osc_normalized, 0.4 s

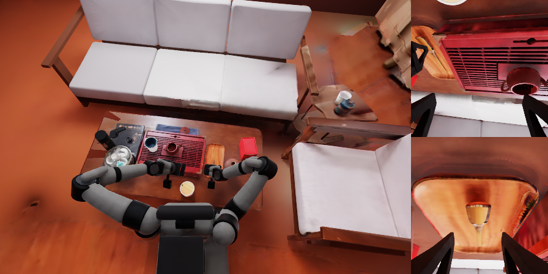R 367 -127 57, 45 -7 -89, 11 99 -2, 49. L 320 87 217, 38 -24 -89, 28 95 -14, 89. Camera -110 -49 1374, 47 -2 -88, 0 -100 2

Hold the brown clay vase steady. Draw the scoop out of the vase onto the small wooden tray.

[-0.009, 0.003, 0.375, -0.005, -0.002, -0.010, -0.56, 0.000, 0.000, 0.000, 0.000, 0.000, 0.000, -1.00]
